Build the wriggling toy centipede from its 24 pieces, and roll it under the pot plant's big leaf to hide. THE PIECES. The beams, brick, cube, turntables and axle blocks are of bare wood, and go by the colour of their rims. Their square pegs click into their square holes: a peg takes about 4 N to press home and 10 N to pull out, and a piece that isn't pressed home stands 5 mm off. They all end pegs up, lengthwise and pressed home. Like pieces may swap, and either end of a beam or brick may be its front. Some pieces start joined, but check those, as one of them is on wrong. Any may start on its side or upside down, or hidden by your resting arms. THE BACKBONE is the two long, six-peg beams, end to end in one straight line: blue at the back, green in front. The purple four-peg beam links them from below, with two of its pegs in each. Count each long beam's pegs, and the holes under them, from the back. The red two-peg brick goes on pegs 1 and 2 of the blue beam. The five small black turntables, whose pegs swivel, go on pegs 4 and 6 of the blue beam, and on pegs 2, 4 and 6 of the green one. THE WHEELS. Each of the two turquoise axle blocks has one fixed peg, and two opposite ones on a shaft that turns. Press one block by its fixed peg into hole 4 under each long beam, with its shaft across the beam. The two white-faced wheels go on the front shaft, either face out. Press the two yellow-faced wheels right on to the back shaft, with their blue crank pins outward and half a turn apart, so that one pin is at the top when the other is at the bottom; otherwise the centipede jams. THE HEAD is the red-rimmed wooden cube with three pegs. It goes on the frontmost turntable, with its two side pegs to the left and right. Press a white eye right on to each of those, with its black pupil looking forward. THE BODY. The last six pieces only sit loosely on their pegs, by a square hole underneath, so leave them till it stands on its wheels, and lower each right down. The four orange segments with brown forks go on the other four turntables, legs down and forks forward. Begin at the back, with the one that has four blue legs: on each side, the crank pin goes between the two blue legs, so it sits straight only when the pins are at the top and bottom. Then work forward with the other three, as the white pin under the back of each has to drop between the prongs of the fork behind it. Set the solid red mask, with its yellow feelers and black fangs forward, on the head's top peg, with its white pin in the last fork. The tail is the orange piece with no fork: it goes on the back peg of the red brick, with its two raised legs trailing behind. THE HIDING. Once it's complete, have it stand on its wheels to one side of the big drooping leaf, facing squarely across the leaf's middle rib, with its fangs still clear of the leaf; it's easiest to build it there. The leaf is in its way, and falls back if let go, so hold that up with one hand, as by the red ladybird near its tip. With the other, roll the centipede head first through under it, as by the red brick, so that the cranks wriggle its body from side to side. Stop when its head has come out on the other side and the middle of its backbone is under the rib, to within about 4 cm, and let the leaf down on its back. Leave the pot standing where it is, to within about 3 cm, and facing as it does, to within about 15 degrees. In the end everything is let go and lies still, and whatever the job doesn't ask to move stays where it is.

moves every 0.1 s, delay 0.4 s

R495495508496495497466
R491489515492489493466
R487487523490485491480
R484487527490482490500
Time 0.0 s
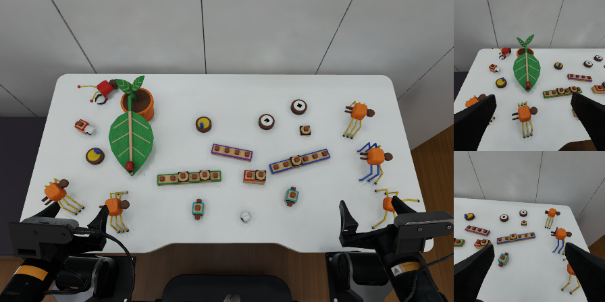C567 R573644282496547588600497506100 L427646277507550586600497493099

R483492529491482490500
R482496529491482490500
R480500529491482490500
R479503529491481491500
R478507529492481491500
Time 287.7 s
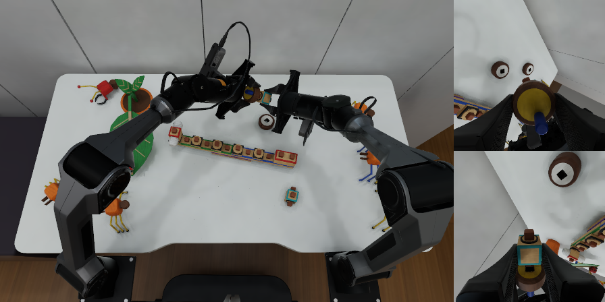C567 R529673361442561554471547416031 L519667359563570534549430553052

R498498500501499499490
R497496500
R497496501
R498497501
R499497502
R500497503
R500497502
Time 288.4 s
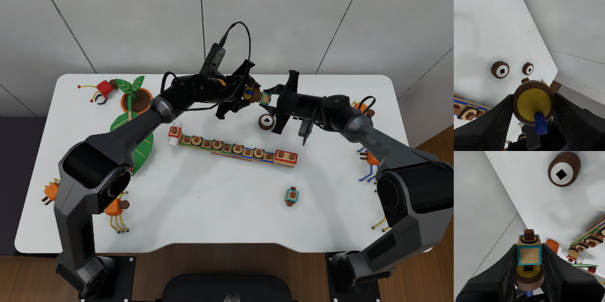C567 R528672361442561554473547416031 L519667359563570534549430552052

R500497502
R500497502
R500497503
R500497503
R500498502
R500499502
R500499502
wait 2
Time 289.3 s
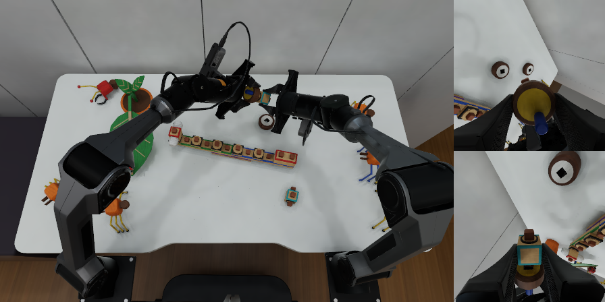C567 R528672361442561554473548416031 L519667359563570534549430552052

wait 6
R499500499499499500490
R498500499
R498499499
R497500498
R496500498
R496499498
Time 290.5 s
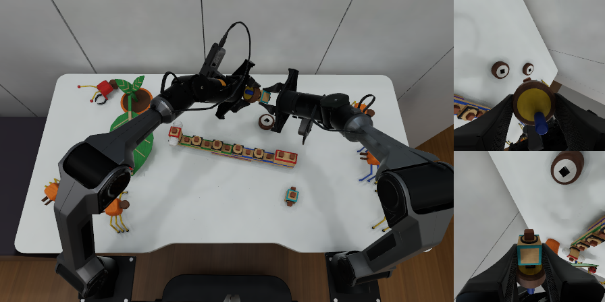C567 R528671362442561554473549417031 L519667359563570534549430552052

R495499498
R495498498
R495498498
R496498498
R496498498
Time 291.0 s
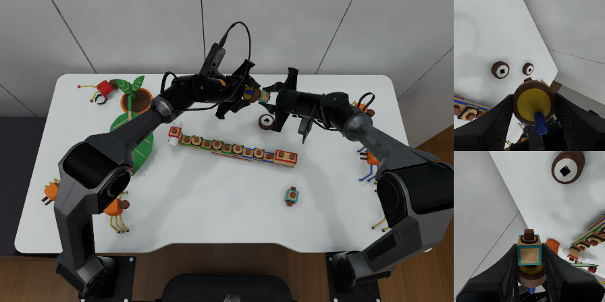C567 R528671362442561554473548417031 L519667359563570534549430552052

R497498499
R497498499
R497498499
R497498499
R497498499
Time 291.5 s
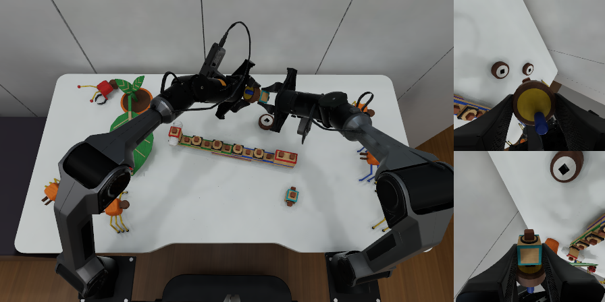C567 R527671361442562553473548416031 L519667360563570534549430552052

R497498499
R497498499
R498498499
R498499499
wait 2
R493493497500498502490 L503506496498501501490
R486486495501496503490 L506512492497502501490
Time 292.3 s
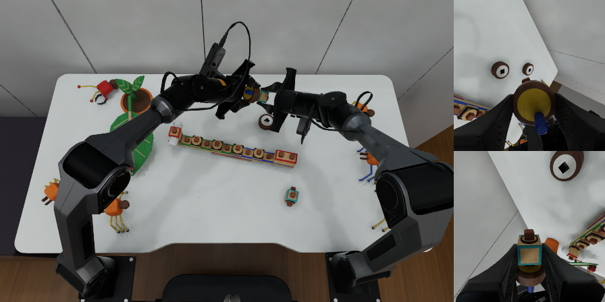C567 R526671361442562553473547416031 L519667360563570534549430552052

R481482493502495504490 L508516490496502502490
R477478491502494505490 L510520487495503502490
R473475490503493506490 L512523484494504502490
R470471488503492507490 L514527482493505503490
R474474489503492506490 L513526482494504503490
R474474489502492506490 L512525482494504503490
R480480491502494505490 L510519486495503502490
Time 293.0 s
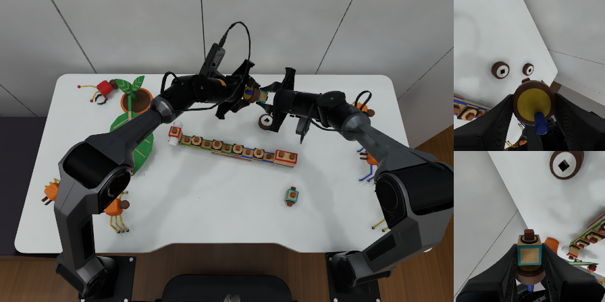C567 R525670361442561553473547416031 L519667359563570534548430553052

R485485493502495504490 L508515489496503502490
R488488495501496503490 L506512492497502501490
R489489495501496503490 L506510492497502501490
R491491496501497502490 L504508494498502501490
R493493497501498502490 L504506495
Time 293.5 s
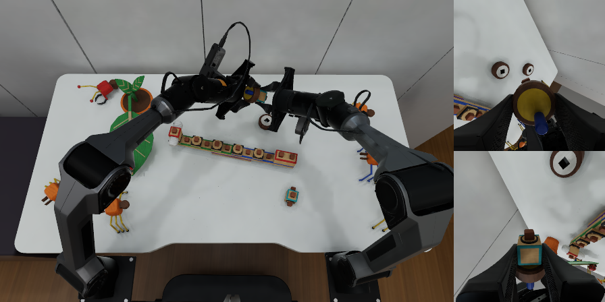C567 R525670361442562553474547416031 L519667360563570534548430553052

R495494498 L503504496499501501490
R497496498500498501490 L502502498
R499498499500499500490 L501500499500501500490
R501500499 L500499500
hold
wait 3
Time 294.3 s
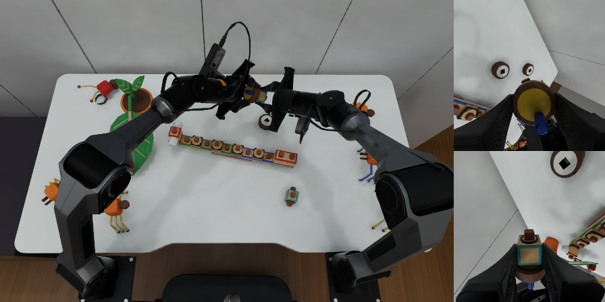C567 R525670361442562553474548416031 L519667360563570535548430553052

L500499500500500500516
L500499500500500500516
L500499500500500500514
hold
hold
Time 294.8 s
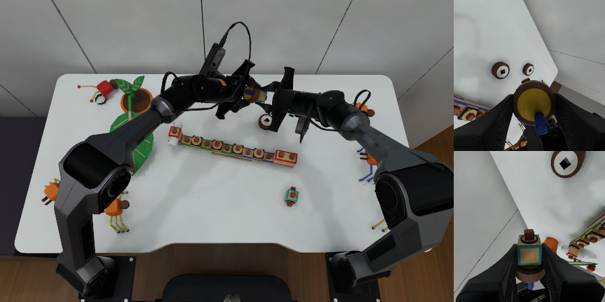C567 R525670361442562553475548416031 L519667360563570534549430552053

hold
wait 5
L490491495500500500519
L481481490500500500519
L468478490502502503510
L461478494504503505500
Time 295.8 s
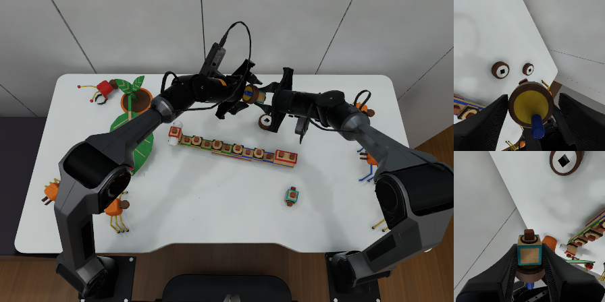C567 R524670360440561552475547415031 L519667360563570534549430552066

L471488497503503505500
L468498501505505508500
L464504503507508511500
L464505503508508511500
L461505504508509512500
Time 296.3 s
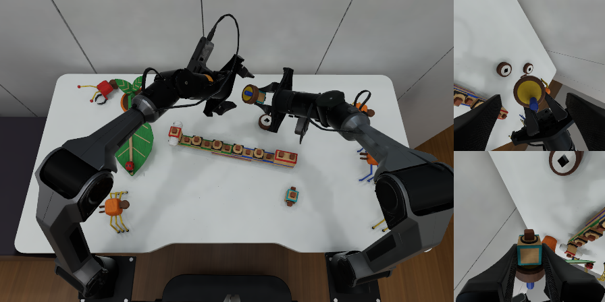C567 R524670360440561552475547415031 L509658358562570535551430550085

L458505504509510513500
L464505502507510512500
L462506501507511512500
L460508500508511513500
L465507498507510512500
